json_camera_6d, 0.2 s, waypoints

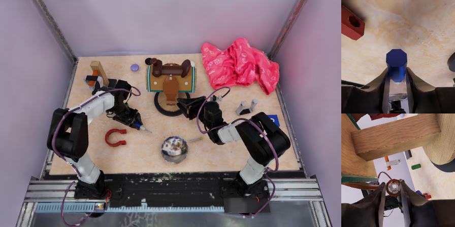R 45 -53 967, -54 -60 59, 1 70 72, 25. L -153 56 1004, 22 47 86, 48 -81 33, 22. Camera 951, -3 -49 -87
{"right": {"position": [0.045, -0.053, 0.967], "rotation": [0.842, -0.396, 0.366, 0.014, 0.695, 0.719], "gripper": 0.025}, "left": {"position": [-0.153, 0.056, 1.004], "rotation": [-0.850, -0.341, 0.402, 0.481, -0.814, 0.326], "gripper": 0.022}}

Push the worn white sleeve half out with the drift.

{"right": {"position": [0.045, -0.053, 0.967], "rotation": [0.842, -0.394, 0.369, 0.010, 0.695, 0.719], "gripper": 0.026}, "left": {"position": [-0.153, 0.036, 0.982], "rotation": [-0.893, -0.369, 0.256, 0.382, -0.924, 0.000], "gripper": 0.008}}
